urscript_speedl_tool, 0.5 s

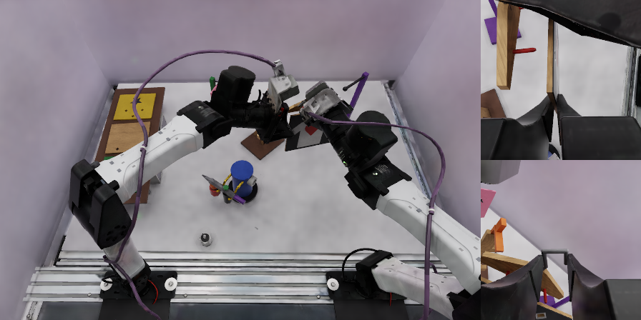R 165 471 492, -39 -14 91, 73 -65 21, 28. L 108 553 441, 91 37 20, 27 -15 -95, 5. Camera 827, -2 84 54, 100 3 0

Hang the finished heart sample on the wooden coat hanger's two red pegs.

speedl(in_tool([0.000, 0.000, 0.000, 0.00, 0.00, 0.00]), a=5) # right
rq_move(255) # right
speedl(in_tool([0.000, -0.003, 0.002, 0.00, 0.00, 0.00]), a=5) # left
rq_move(255) # left
